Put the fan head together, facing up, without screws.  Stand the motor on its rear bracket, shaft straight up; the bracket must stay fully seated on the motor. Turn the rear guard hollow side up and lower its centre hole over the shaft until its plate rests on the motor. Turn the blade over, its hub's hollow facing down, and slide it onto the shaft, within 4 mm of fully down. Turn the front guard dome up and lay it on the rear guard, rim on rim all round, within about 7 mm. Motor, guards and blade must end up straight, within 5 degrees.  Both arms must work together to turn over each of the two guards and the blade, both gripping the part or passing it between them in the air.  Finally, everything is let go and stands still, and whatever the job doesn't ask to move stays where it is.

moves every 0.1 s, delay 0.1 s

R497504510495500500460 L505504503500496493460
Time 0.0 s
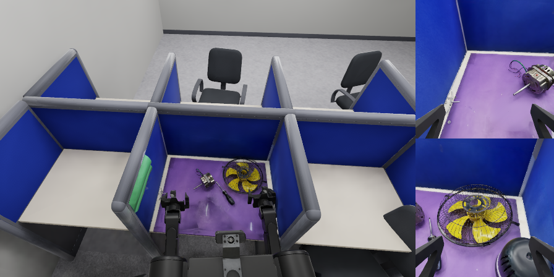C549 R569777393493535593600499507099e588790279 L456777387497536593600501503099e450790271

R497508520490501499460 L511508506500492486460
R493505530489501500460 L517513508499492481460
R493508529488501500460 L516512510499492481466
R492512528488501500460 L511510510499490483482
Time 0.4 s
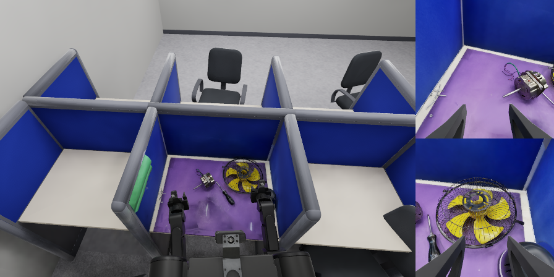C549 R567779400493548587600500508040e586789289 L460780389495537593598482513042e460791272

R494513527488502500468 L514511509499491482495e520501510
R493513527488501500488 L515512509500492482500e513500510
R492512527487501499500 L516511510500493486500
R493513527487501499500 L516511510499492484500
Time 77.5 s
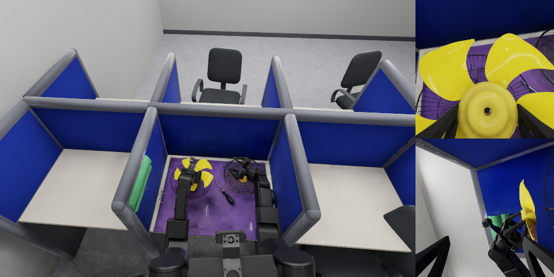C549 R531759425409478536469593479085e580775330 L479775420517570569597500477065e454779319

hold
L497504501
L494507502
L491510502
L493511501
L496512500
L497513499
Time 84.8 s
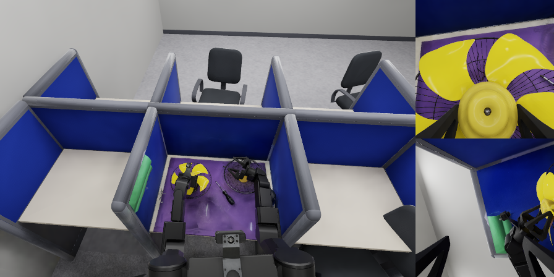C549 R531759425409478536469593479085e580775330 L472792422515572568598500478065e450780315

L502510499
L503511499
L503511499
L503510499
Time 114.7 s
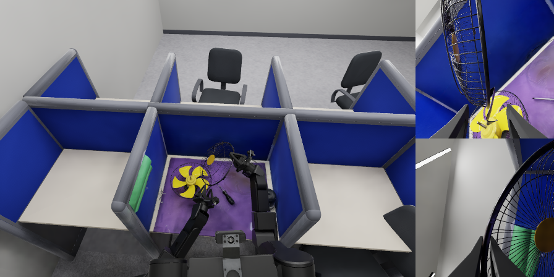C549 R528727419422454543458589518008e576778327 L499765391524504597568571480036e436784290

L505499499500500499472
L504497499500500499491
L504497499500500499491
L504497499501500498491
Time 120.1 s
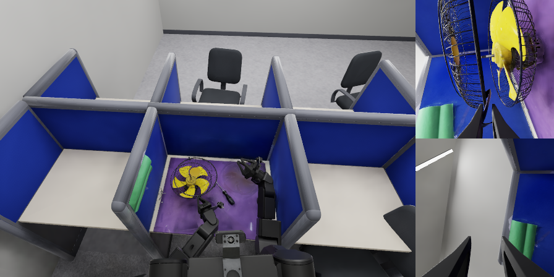C549 R540734413423454543458589519035e579782318 L485787386455514588500599485010e447787293

L492511500
L493507500
L493505500e500501496
L494504500e501501496
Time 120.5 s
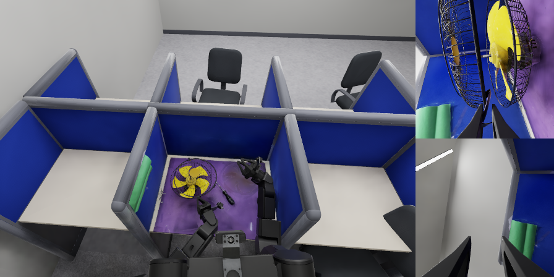C549 R540734413423454543458589519035e579782318 L485789386455514588500599485010e447787292

L495504499
L498503500
L498503500
L499503500
L499502500
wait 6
L497503500
L494506501
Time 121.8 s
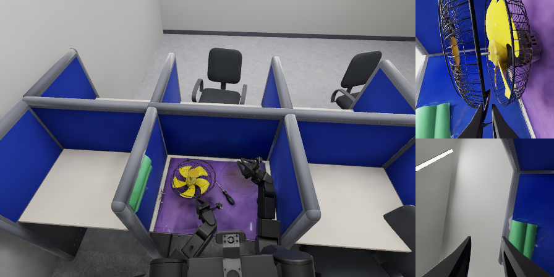C549 R540734413423454543458589519035e579782318 L483790386454514588500599484010e446788291

L490509501
L488510501
L487510500
L489509500498500501491
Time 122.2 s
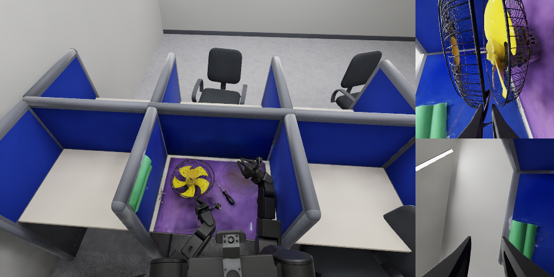C549 R540734413423454543458589519035e579782318 L481792386454513588500599485010e445787290

L492507501
L494506501
L495507501
L496506500
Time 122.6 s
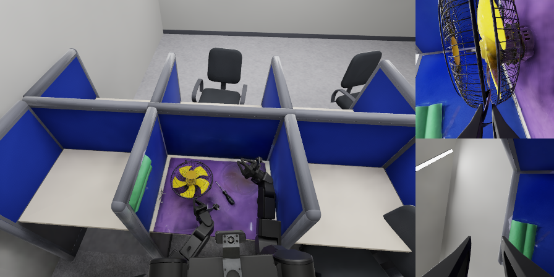C549 R540734413423454543458589519035e579782318 L479795386454515588500599483010e444787289

L497507499
L497508499
L497507500
L498504500
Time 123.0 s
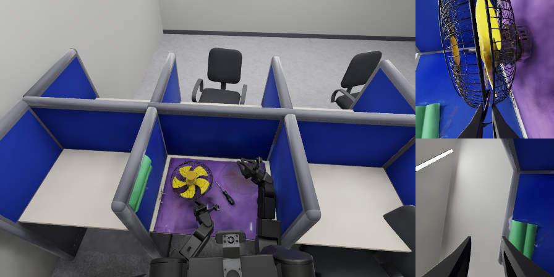C549 R540734413423454543458589519035e579782318 L479797386454515588501599483010e444787289

hold
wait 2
L498500501
L497500502
L497500503
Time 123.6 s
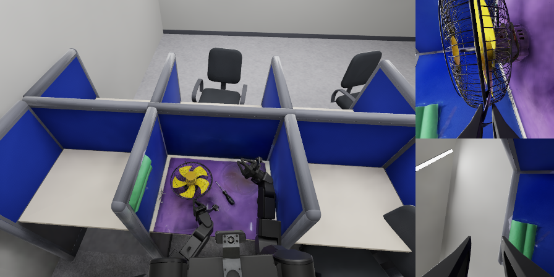C549 R540734413423454543458589519035e579782318 L478798386454515588500599483010e444787289

L498501503
L498501502
L498502501
L499503501
L499504501
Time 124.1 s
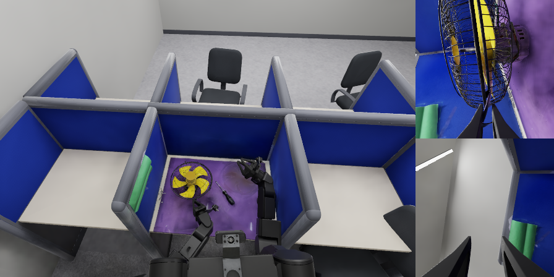C549 R540734413423454543458589519035e579782318 L478798386454515588500599483010e444787289

L499504500
L499503500
L499503501
L499502501
L499503501
L499503500
L499503500
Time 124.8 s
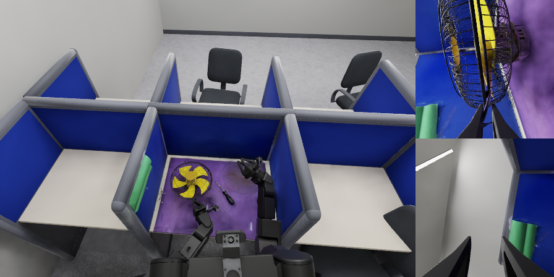C549 R540734413423454543458589519035e579782318 L478798386454515588500599484010e444787289

hold
hold
L499501500500500500521
L499501500500500500521
L499500500500499500517
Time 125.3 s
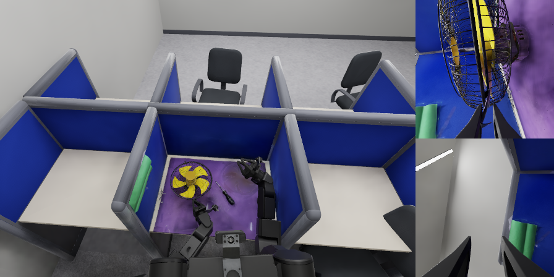C549 R540734413423454543458589519035e579782318 L478799387454515588500599484020e444787289

L500497500
L501497500
L502498500
L502498500
L506497491
L510496482
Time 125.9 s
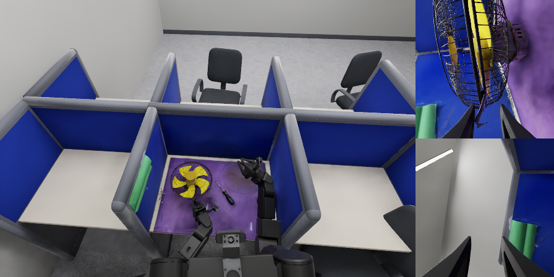C549 R540734413423454543458589519035e579782318 L477799386453515587500599483029e444787288

L514495479
L516498478
L515498482
L512496490
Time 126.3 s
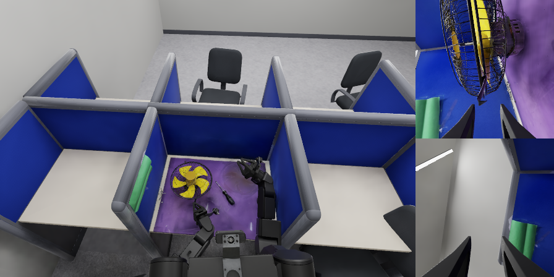C549 R540734413423454543458589519035e579782318 L479798380452514587499599483029e444788285

L512497491
L511498490
L512499489
L512499489
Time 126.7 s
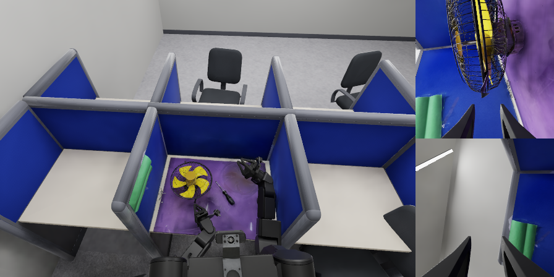C549 R540734413423454543458589519035e579782318 L480797378452514587499599484029e444788283

L512498490
L512498490
L511499492
L509499494
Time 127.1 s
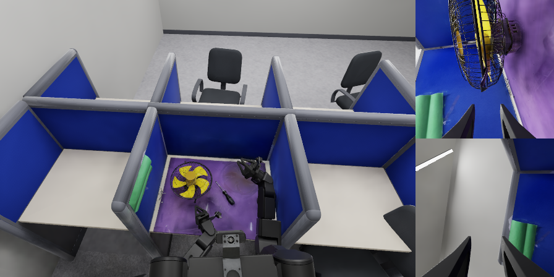C549 R540734413423454543458589519035e579782318 L482797375452514587499599484029e445788282

L508498496e507502494
L507499496e506502494
L506500496
L504499498
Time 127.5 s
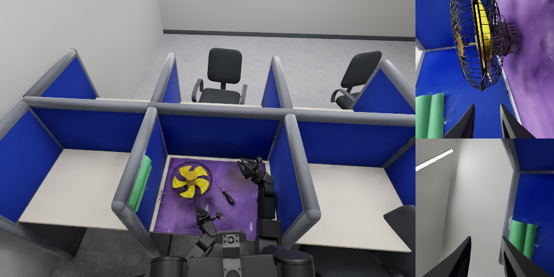C549 R540734413423454543458589519035e579782318 L483797374453514587499599484029e446789281

L504499499
L503500499
L502500499
hold
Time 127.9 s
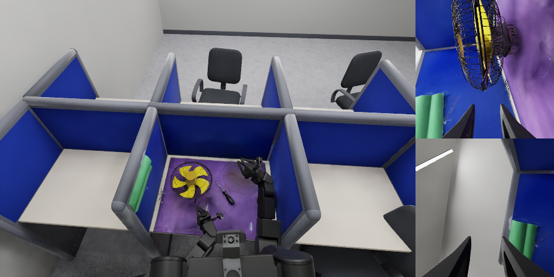C549 R540734413423454543458589519035e579782318 L484797374453515587500599484029e447789281

hold
hold
hold
hold
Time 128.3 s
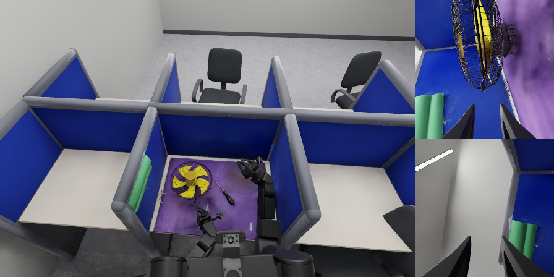C549 R540734413423454543458589519035e579782318 L484797374453515587500599484029e447789280

hold
hold
hold
hold
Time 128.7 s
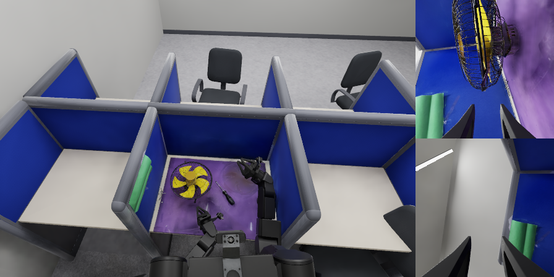C549 R540734413423454543458589519035e579782318 L484797374453515587500599484029e447789280

hold
hold
hold
hold
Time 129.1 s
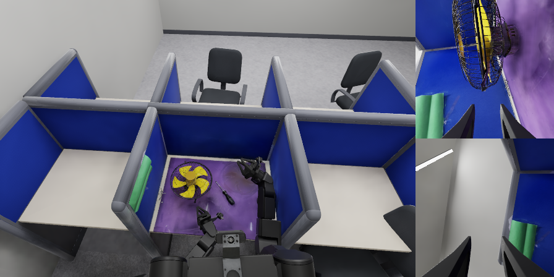C549 R540734413423454543458589519035e579782318 L484797374453515587500599484029e447789280

done
